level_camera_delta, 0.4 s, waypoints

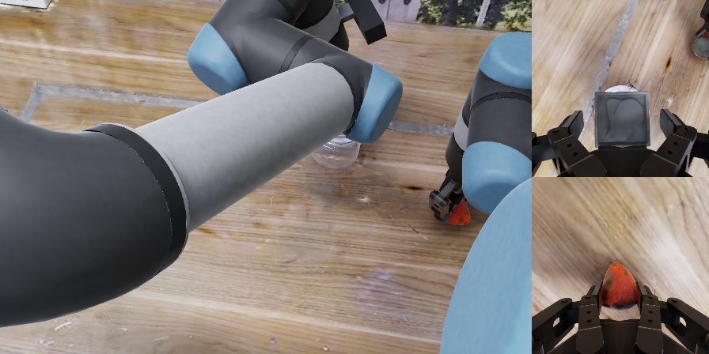R 272 754 468, 0 100 -1, -73 -1 -68, 36. L 108 663 595, 33 94 9, 27 0 -96, 85. Camera 796, 0 83 56, 100 0 0

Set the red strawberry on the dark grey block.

R438411550501500500464 L464442496500500500501
